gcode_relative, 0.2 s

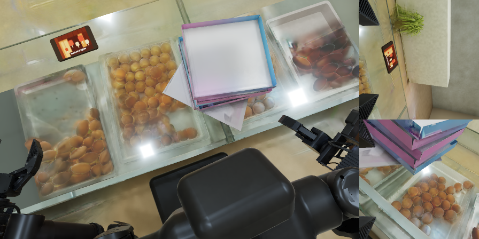R 163 -334 95, 61 18 -77, -57 -58 -58, 103. L 372 438 258, 89 -38 -27, -39 -92 3, 103. Camera 156 50 955, 16 -6 -99, -33 -94 0

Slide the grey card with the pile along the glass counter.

T1 G91 G1 X3.8 Y-1.2 Z-18.2 A0.2 B0.8 C-4.3 S103.0
